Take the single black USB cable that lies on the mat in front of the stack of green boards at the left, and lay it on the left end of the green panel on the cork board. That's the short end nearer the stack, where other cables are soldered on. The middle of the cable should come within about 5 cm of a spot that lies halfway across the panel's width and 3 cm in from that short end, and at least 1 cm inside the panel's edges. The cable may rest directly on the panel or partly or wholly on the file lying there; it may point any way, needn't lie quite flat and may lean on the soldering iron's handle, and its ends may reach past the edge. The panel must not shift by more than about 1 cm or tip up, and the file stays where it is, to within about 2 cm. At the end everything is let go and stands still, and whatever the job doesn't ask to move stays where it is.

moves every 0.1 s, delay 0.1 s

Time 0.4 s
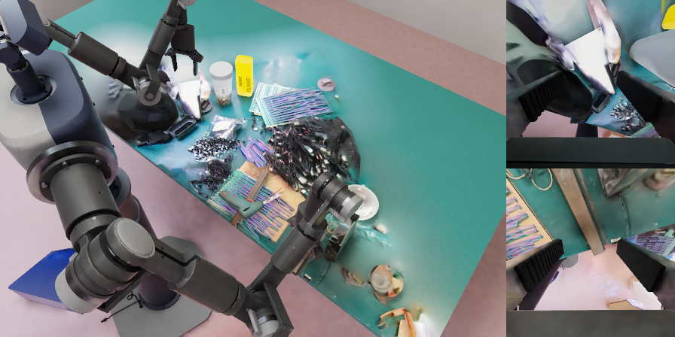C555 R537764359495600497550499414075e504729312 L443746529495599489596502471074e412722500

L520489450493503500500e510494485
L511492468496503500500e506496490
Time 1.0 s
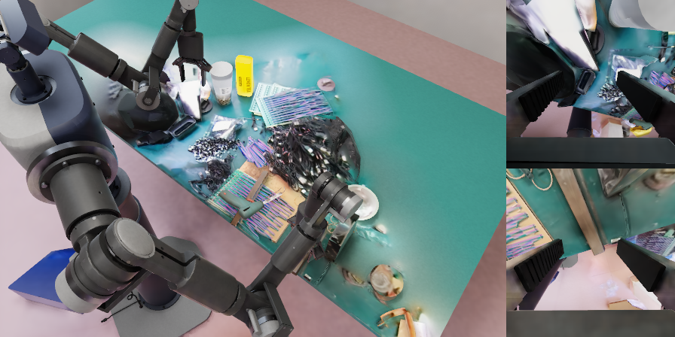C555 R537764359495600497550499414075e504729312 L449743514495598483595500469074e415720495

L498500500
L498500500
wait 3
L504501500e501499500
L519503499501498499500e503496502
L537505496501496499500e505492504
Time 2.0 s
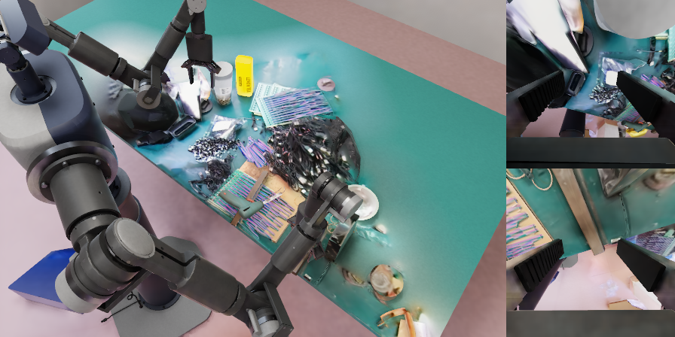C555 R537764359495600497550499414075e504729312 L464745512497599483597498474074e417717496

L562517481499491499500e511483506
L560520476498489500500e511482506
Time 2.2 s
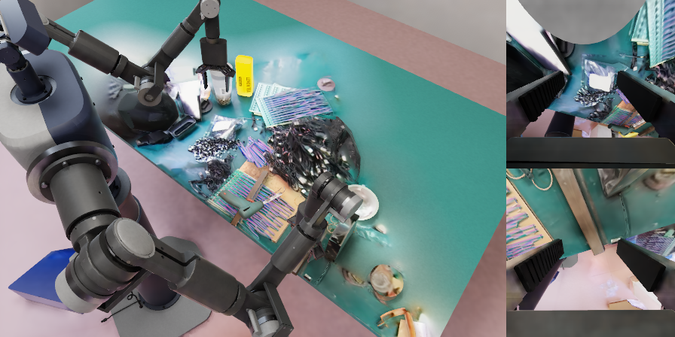C555 R537764359495600497550499414075e504729312 L474748509499598482598497480074e418715497

L554523474497487501500e511480506
L547524475496486502500e510481505
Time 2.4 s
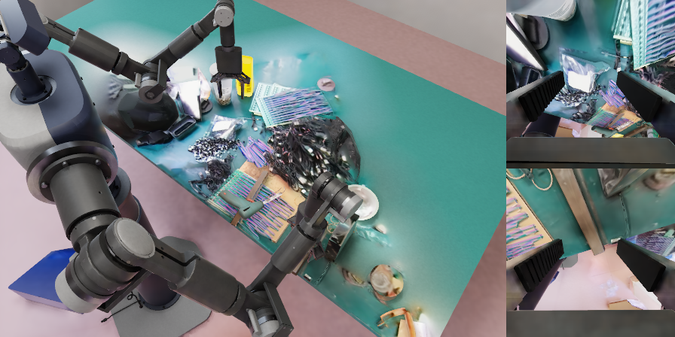C555 R537764359495600497550499414075e504729312 L490754501502598479600496493074e421710499

L538524477496486502500e509482505
L529520482497487502500e507485504
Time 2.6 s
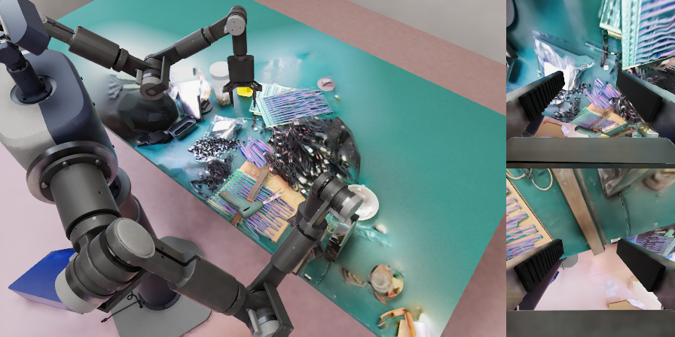C555 R537764359495600497550499414075e504729312 L497759497503597477600497502074e423708499

L519517487497490503500e506487503
L510510493498494502500e504492502
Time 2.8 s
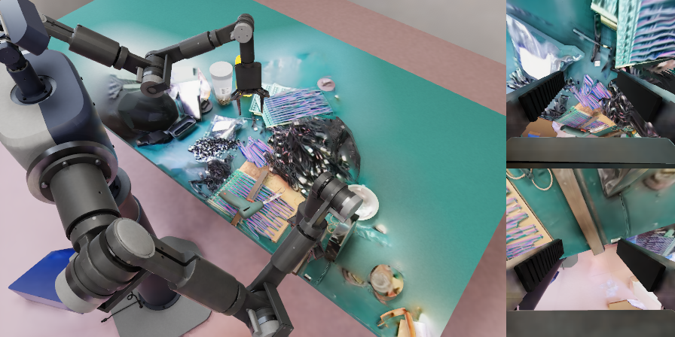C555 R537764359495600497550499414075e504729312 L504764492503597474599500513074e424704500

L503503499e501498500
hold
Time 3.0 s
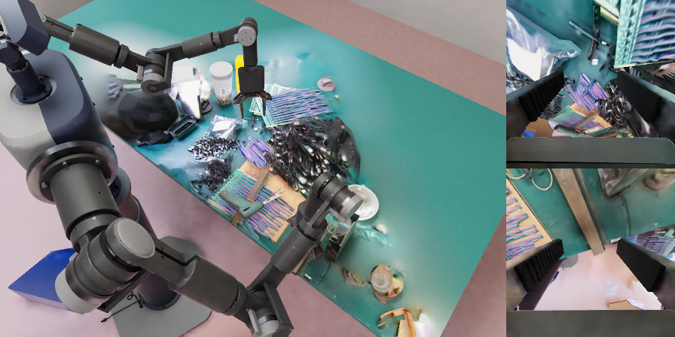C555 R537764359495600497550499414075e504729312 L504765492503596474599501514074e425703500

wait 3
L501504500500500500495
L502509499500500500495
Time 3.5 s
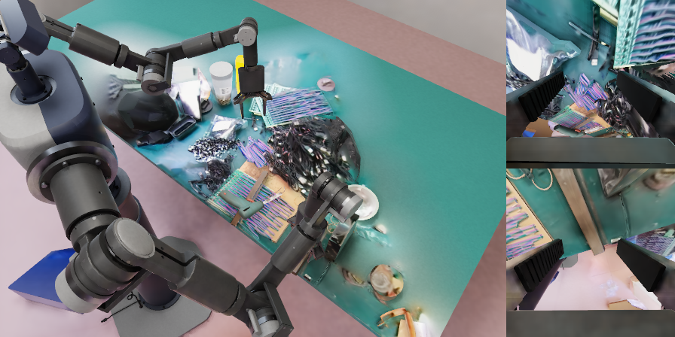C555 R537764359495600497550499414075e504729312 L505765492503596474599501515074e425703500

L502511499500500500492
L503510499500501500492e497499514
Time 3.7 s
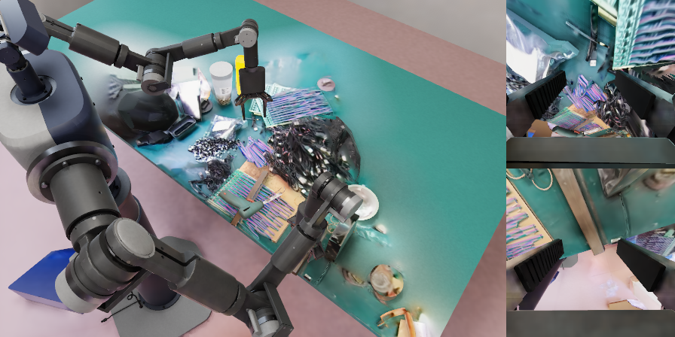C555 R537764359495600497550499414075e504729312 L505767492504596474599500515070e425703501

L503510499500501500492e497498517
L500513506502500500492
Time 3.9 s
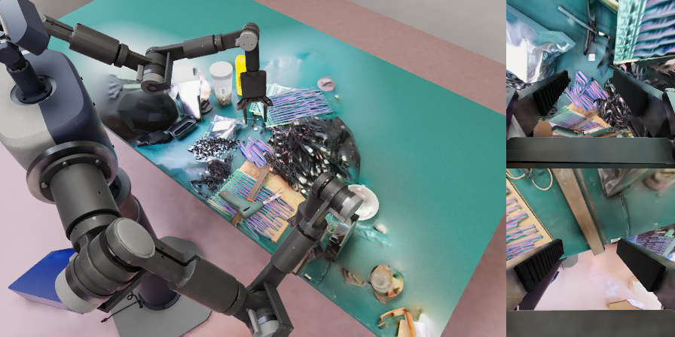C555 R537764359495600497550499414075e504729312 L506769489504596473599500513064e425703502

L501512502501499500492
L501513499500500501492
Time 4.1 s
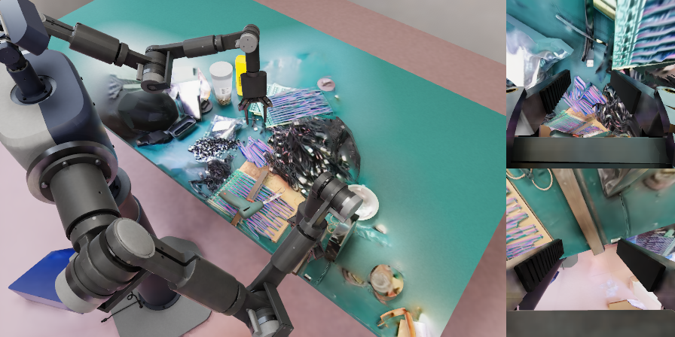C555 R537764359495600497550499414075e504729312 L507771491504596474599499514058e424703504

L500513499500500501492e498497512
L499513500500500500492e496500515
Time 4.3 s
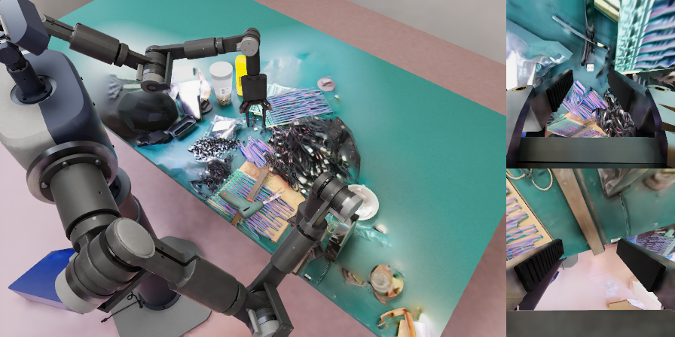C555 R537764359495600497550499414075e504729312 L507774490503596473599500514052e424703505

L498511506501500500493
L499509502
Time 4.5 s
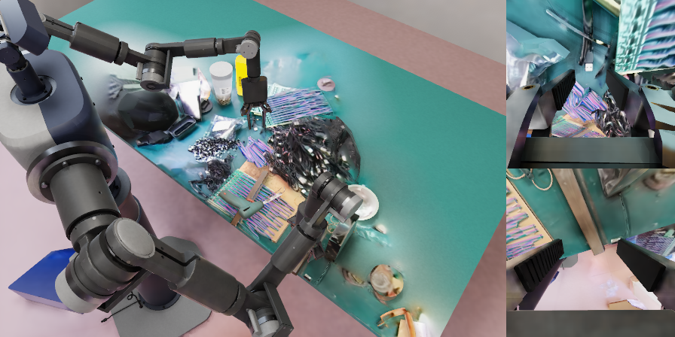C555 R537764359495600497550499414075e504729312 L507776491504596474599499514045e424703507

L500505500500500500492
L499501500500500500495e499498505
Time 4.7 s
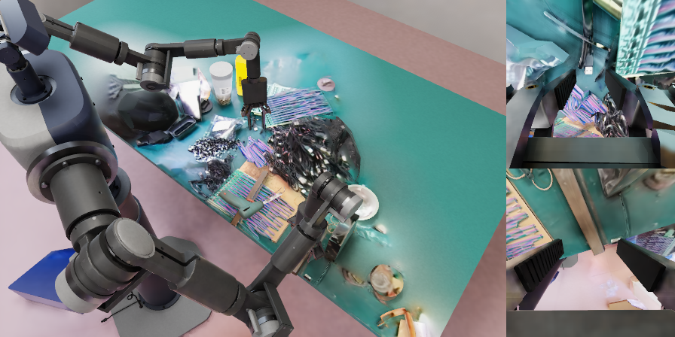C555 R537764359495600497550499414075e504729312 L507777491504596474599500514042e423703508

L499500500500500500492e500498505
L500501503501500500492
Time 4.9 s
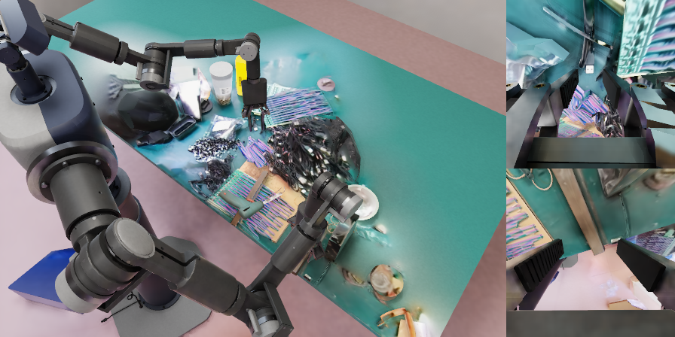C555 R537764359495600497550499414075e504729312 L507778490504596474599500514038e423703508

L500500500500500500495
L500500500500500500492
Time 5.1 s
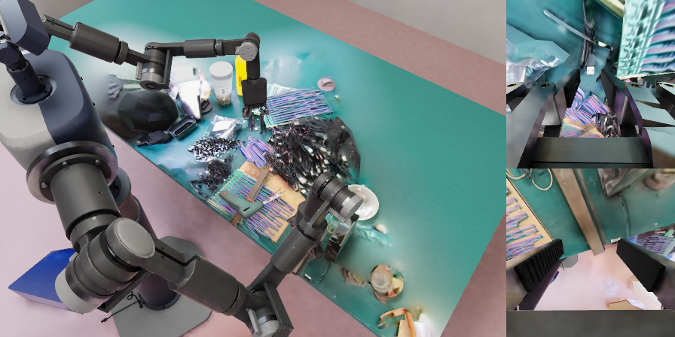C555 R537764359495600497550499414075e504729312 L507778490504596474599500514032e423703509

L500500500500500500492
L500500500500500500492
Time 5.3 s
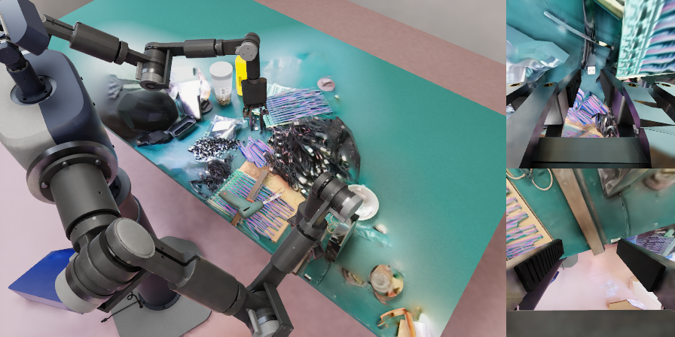C555 R537764359495600497550499414075e504729312 L507778491504597474599500514027e423703509

L500500500500500500492
L500500500500500500492
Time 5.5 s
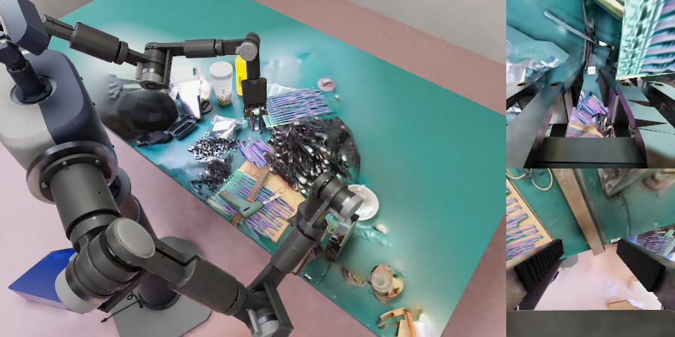C555 R537764359495600497550499414075e504729312 L507778491504597474599500514022e423703509

L500500500500500500492
L500500500500500500492
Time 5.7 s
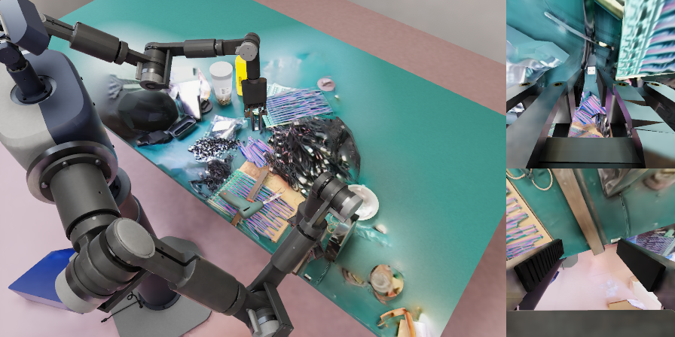C555 R537764359495600497550499414075e504729312 L507778491504597474599500514019e423703509

L500500500500500500495
L500500500500500500495
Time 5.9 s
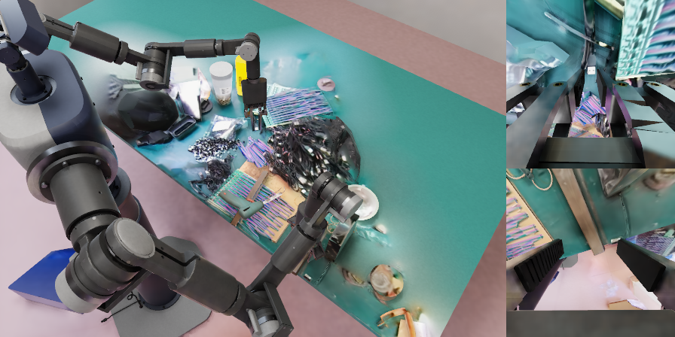C555 R537764359495600497550499414075e504729312 L507778491504597474599500514019e423703509

L503494499500500500506
L507487499
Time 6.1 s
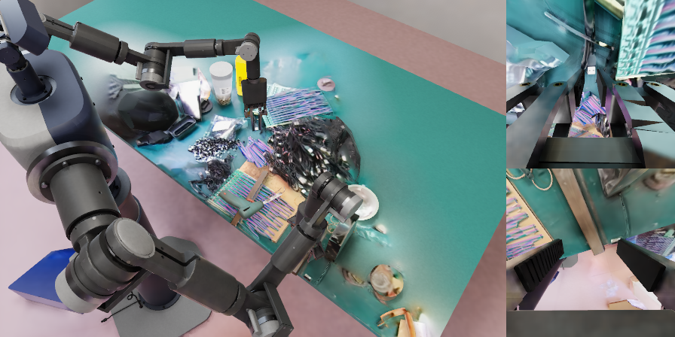C555 R537764359495600497550499414075e504729312 L507778491504597474599500514019e423702509

L505474500
L502464499
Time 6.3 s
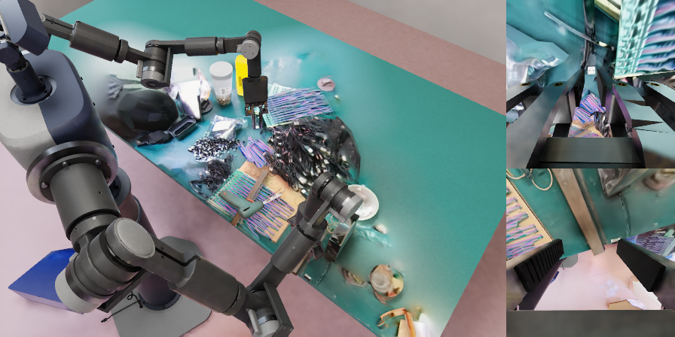C555 R537764359495600497550499414075e504729312 L508773491503597474599500514019e425699509

L499463487497508499500e505480510
L495464474494515499500e507476508
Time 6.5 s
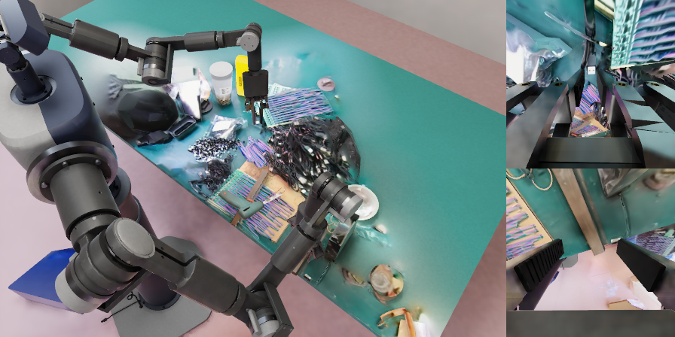C555 R537764359495600497550499414075e504729312 L508765486502595470600500509019e426696510

L497479488498508500500
L501494499
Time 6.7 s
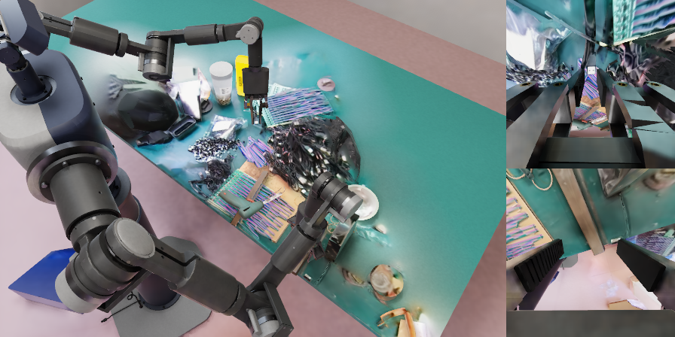C555 R537764359495600497550499414075e504729312 L507760484501595468600500502019e427693511

hold
hold
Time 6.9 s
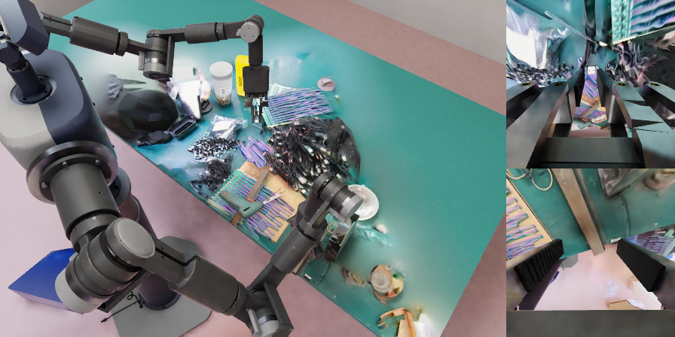C555 R537764359495600497550499414075e504729312 L507759484500595468600500502019e427692511

hold
L501502492e500502498
L502505472501501499500e501506493
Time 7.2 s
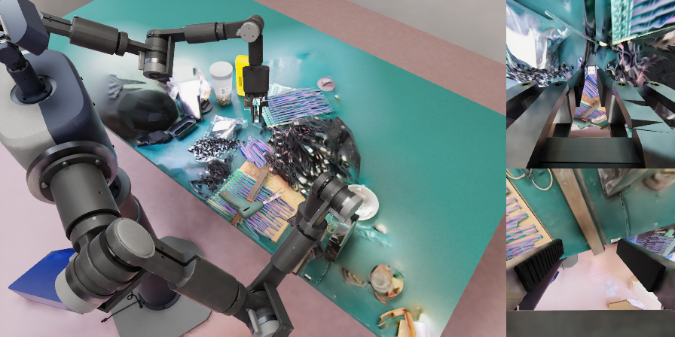C555 R537764359495600497550499414075e504729312 L507759484500595469600500502018e427692511

L500510445501503498500e501512487
L493515420500504499500e501517481
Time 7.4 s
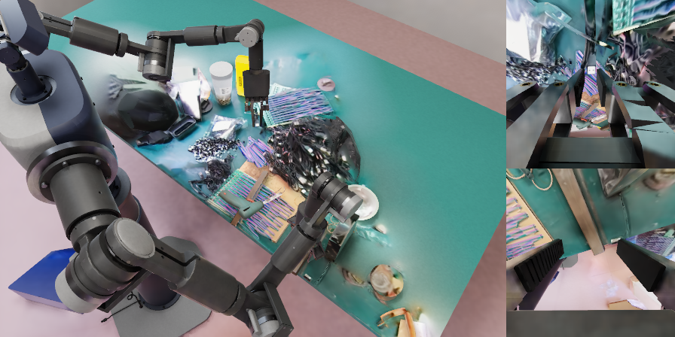C555 R537764359495600497550499414075e504729312 L508760476501595470600499502018e427693509

L483517404498505500500e501518476
L472517397497507500500e500519476
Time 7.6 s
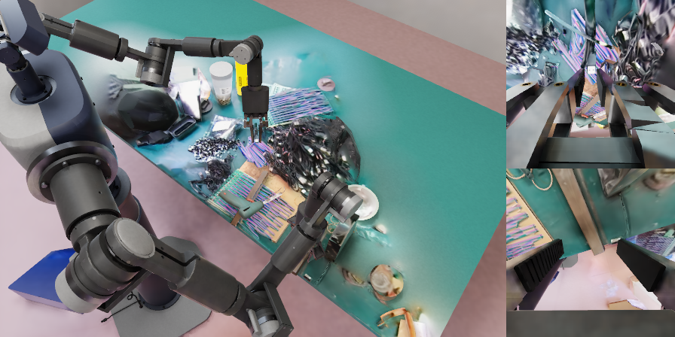C555 R537764359495600497550499414075e504729312 L504764452501595468600499499018e428697503

L463515403496507501500e499518478
L462511421496506502500e498514482
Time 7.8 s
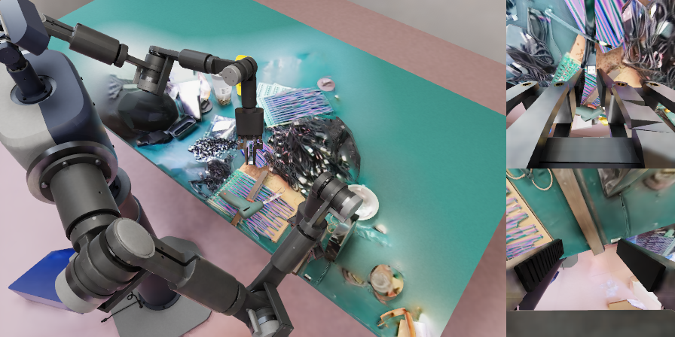C555 R537764359495600497550499414075e504729312 L497767431499594466600499495018e427701499

L473507452497504501500e499509489
L488503482e499504496
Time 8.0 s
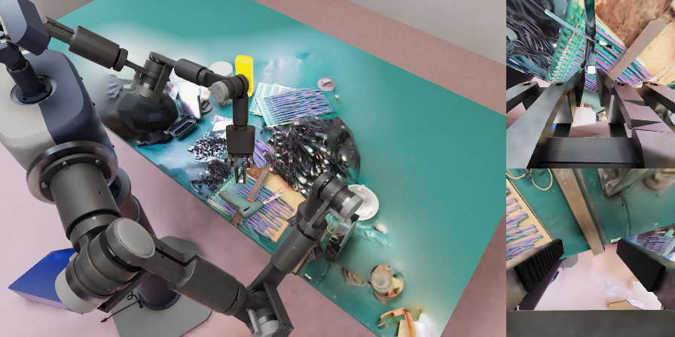C555 R537764359495600497550499414075e504729312 L491768421497593464600500492018e427702496

L497501497
hold
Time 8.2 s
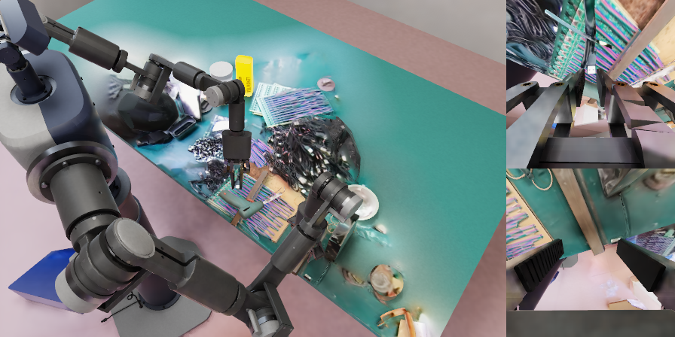C555 R537764359495600497550499414075e504729312 L489768418497593463600500490018e427703495

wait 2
L500505500
L500510500
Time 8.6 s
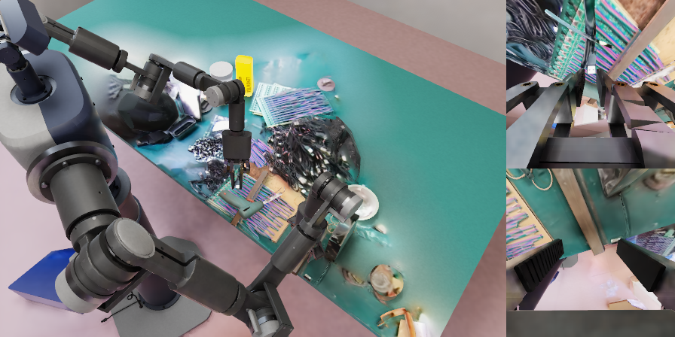C555 R537764359495600497550499414075e504729312 L490769418497593463600499491018e427704495

L500512499
L500512499501501501500e496512486
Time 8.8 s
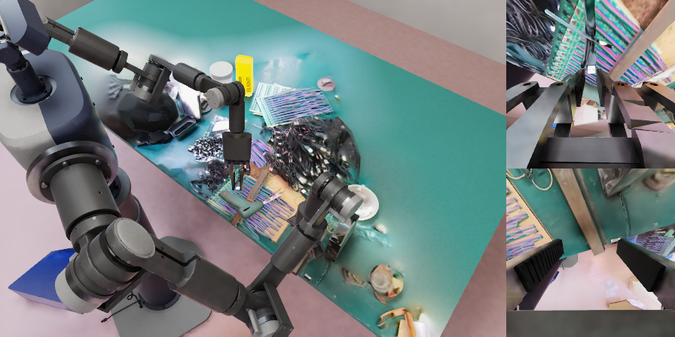C555 R537764359495600497550499414075e504729312 L490771418497593463600499491017e426705495

L499509500e496513485
L498506494499500501506
